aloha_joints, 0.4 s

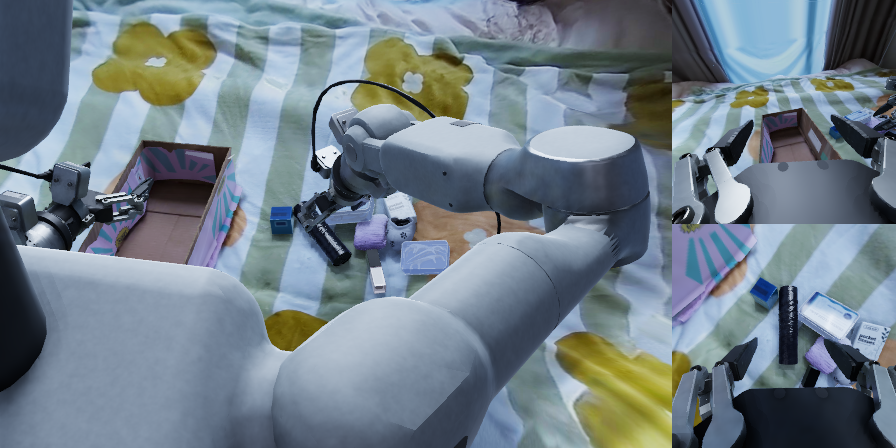R joints 16 57 -78 72 89 -39 0, 615 -106 89, 29 25 -93, 64 -77 0, 92. L joints 78 -77 -29 -115 -12 20 4, 535 200 237, 95 -17 -27, -17 -99 1, 100. Camera -184 -224 1006, 65 9 -75, 14 -99 1
[1.363, -1.337, -0.500, -2.004, -0.206, 0.355, 0.078, 1.00, 0.283, 0.988, -1.369, 1.249, 1.554, -0.680, 0.008, 0.92]

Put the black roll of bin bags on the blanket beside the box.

[1.363, -1.337, -0.500, -2.004, -0.206, 0.355, 0.078, 1.00, 0.284, 1.060, -1.510, 1.155, 1.605, -0.562, -0.029, 0.67]
